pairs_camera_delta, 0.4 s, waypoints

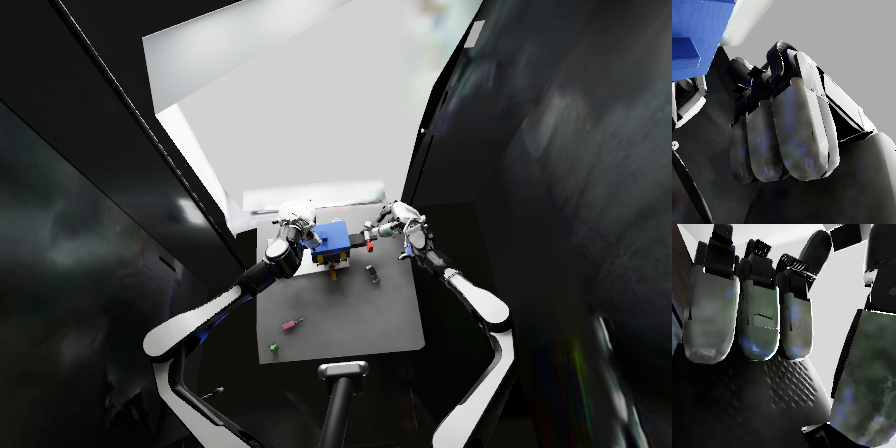R 134 5 1270, -93 -13 34, -32 74 -60, 28, tips 47 95 70, 52 44 76, 23 78 2, 36 76 -13, 48 75 -28. L -60 22 1100, 67 20 71, -18 -89 41, 40, tips 29 -109 66, 35 -47 72, 9 -85 -1, 27 -83 -16, 40 -82 -29. Camera 1189, -2 -43 -90

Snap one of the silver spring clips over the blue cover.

R: position x=-8 y=+0 z=+8 rotation rx=+0.0 ry=+0.4 rz=+0.1 grip=-3 thumb thumb_x=+0 thumb_y=+1 thumb_z=+0 index index_x=+0 index_y=+0 index_z=+0 little little_x=+0 little_y=+0 little_z=+0 | L: position x=+0 y=+0 z=+0 grip=+6 thumb thumb_x=+0 thumb_y=+0 thumb_z=+0 index index_x=+0 index_y=-1 index_z=+0
